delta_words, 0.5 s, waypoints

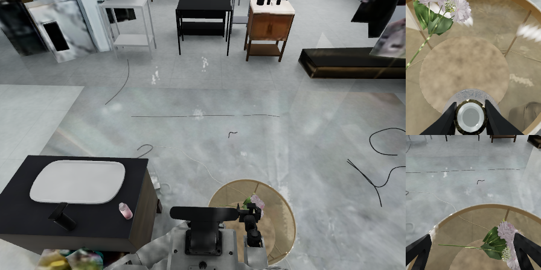R 249 1174 496, 1 35 94, 100 2 -2, 89. L 114 1344 441, 76 61 21, 27 -2 -96, 30. Camera 1464, 0 75 66, 100 0 0

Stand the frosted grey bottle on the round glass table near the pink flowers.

R right 2 down 2 near 1 L right 66 down 18 away 15 cw 12 close 30
